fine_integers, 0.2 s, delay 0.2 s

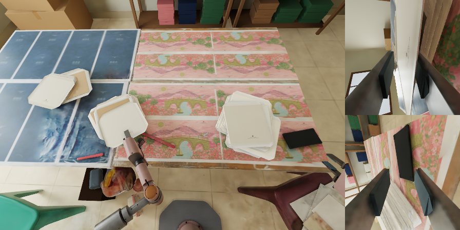R 442 -521 104, 79 -3 -61, -61 1 -79, 32. L 545 331 80, 82 50 -26, -22 -14 -96, 23. Camera 318 93 757, 44 4 -90, 3 -100 -3
44184,-52053,10447,-16623,17036,-8501,3193,54452,33118,8011,-16575,9270,-7130,2322

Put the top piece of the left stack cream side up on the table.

44185,-52067,10457,-16626,17024,-8488,3255,54518,33229,10624,-16034,8936,-7347,459
